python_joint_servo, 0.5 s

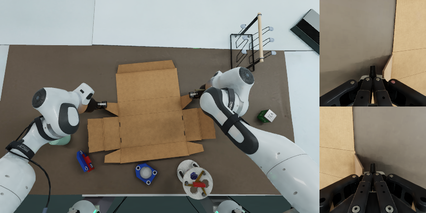R joints 7 28 6 -101 23 130 -9, 634 -182 34, -3 36 -93, 13 -92 -36, 0. L joints -7 15 -5 -122 -30 140 9, 577 278 31, 5 -35 -94, 10 -93 35, 1. Camera 458 11 882, 15 -2 -99, 1 -100 2
right.servo_j([0.120, 0.495, 0.112, -1.763, 0.408, 2.268, -0.160])
right.gripper.move(0.000)
left.servo_j([-0.123, 0.260, -0.085, -2.137, -0.521, 2.440, 0.152])
left.gripper.move(0.001)

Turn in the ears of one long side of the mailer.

right.servo_j([0.182, 0.437, 0.109, -1.749, 0.376, 2.215, -0.046])
left.servo_j([-0.180, 0.202, -0.092, -2.103, -0.463, 2.374, 0.011])
left.gripper.move(0.000)
